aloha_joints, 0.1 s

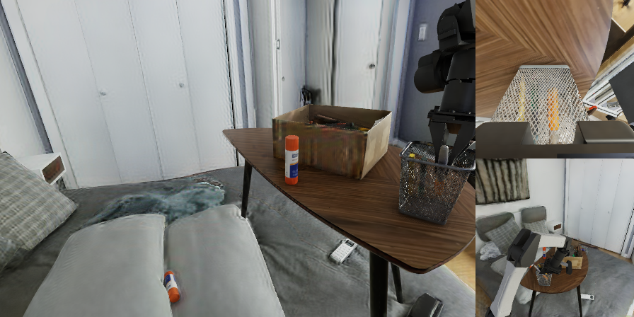R joints -9 122 99 -84 -19 48, 325 36 96, -23 37 -90, -86 -50 1, 9. Camera 32 465 304, 88 -28 -39, -32 -94 -6
[-0.158, 2.137, 1.732, -1.469, -0.336, 0.836, 0.12]

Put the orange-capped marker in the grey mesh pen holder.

[-0.152, 2.140, 1.759, -1.467, -0.323, 0.837, 0.00]
